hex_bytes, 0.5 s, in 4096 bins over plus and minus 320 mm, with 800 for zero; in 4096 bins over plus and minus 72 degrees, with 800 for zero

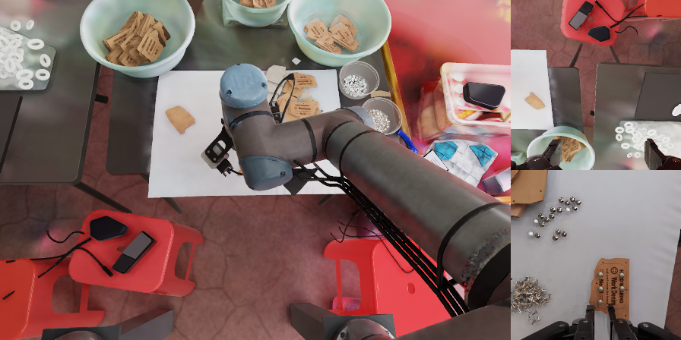R -1 718 280, -1 100 0, 19 0 -98, 15. L -423 350 182, -4 89 45, -100 -1 -6, 87. Camera 768, 4 95 32, 100 -4 0

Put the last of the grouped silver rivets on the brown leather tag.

9197F07FD80080091ED2F80080080080080080000C
